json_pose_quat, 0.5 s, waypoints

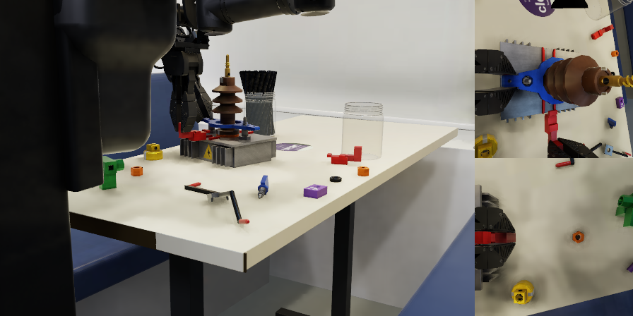R 352 110 98, -2 1 -100, 27 96 0, 16. L 512 170 100, -16 -55 -82, -96 28 0, 20. Camera -680 -699 297, 83 53 -21, 54 -84 0
{"right": {"position": [0.352, 0.110, 0.098], "rotation": [0.012, -0.136, -0.991, -0.002], "gripper": 0.016}, "left": {"position": [0.512, 0.170, 0.100], "rotation": [0.240, 0.574, -0.761, 0.182], "gripper": 0.020}}

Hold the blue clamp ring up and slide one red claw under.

{"right": {"position": [0.359, 0.109, 0.098], "rotation": [0.012, -0.136, -0.991, -0.004], "gripper": 0.001}, "left": {"rotation": [0.239, 0.576, -0.760, 0.183], "gripper": 0.008}}
